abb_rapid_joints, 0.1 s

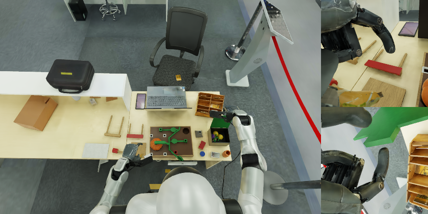R joints -65 -34 31 -59 38 51 14, 540 -407 220, -8 1 -100, 100 -4 -8, 32, tips 27 107 127, 18 146 136, 2 107 74, -20 110 78, -39 109 74. L joints -5 17 -19 -119 -51 -28 17, 342 173 180, 17 -35 -92, -98 -7 -16, 56, tips 55 -102 121, 63 -164 129, 28 -105 68, 7 -114 72, -12 -119 68. Camera 79 48 1291, 46 -1 -89, -4 -100 -1
T_ROB_R: MoveAbsJ [-65.2,-34.0,31.1,-59.3,38.0,50.5,14.3], vmax, fine, tool0;
T_ROB_R: g_MoveTo 32.2;
T_ROB_R: Set_thumb [26.8,107.4,126.7];
T_ROB_R: Set_index [18.1,145.7,135.9];
T_ROB_R: Set_middle [2.0,107.0,74.1];
T_ROB_R: Set_ring [-19.5,109.9,77.6];
T_ROB_R: Set_little [-39.4,108.5,74.1];
T_ROB_L: MoveAbsJ [-4.7,16.6,-18.8,-119.2,-50.6,-28.1,16.9], vmax, fine, tool0;
T_ROB_L: g_MoveTo 55.6;
T_ROB_L: Set_thumb [55.3,-101.7,120.7];
T_ROB_L: Set_index [63.0,-163.9,128.6];
T_ROB_L: Set_middle [28.4,-105.1,67.7];
T_ROB_L: Set_ring [7.3,-114.3,71.9];
T_ROB_L: Set_little [-12.5,-119.5,68.1];

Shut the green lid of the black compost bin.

T_ROB_R: MoveAbsJ [-57.5,-36.8,27.7,-69.0,35.6,48.3,18.0], vmax, fine, tool0;
T_ROB_R: g_MoveTo 30.3;
T_ROB_R: Set_middle [2.0,107.0,74.0];
T_ROB_L: g_MoveTo 58.9;
T_ROB_L: Set_thumb [55.3,-102.3,120.4];
T_ROB_L: Set_index [62.8,-163.1,128.8];
